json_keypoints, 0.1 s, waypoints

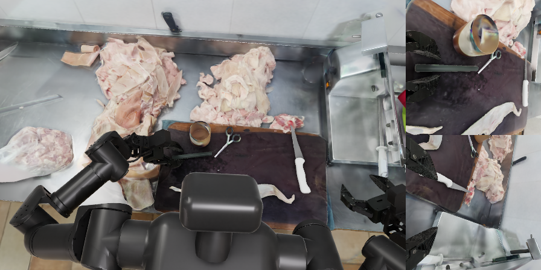R 274 -446 198, 77 31 -57, 38 -92 2, 95. L 343 123 46, 14 -66 -74, -98 -20 0, 34. Camera -24 22 1250, 36 2 -93, 8 -100 1
{"right": {"points": [181.7, -482.7, 265.7, 251.6, -393.1, 196.5, 295.6, -498.9, 199.0]}, "left": {"points": [326.6, 201.5, 134.5, 316.5, 117.2, 45.6, 369.4, 127.9, 45.8]}}

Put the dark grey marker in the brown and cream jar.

{"left": {"points": [325.3, 201.5, 129.4, 316.7, 117.2, 40.4, 368.5, 128.7, 40.4]}}
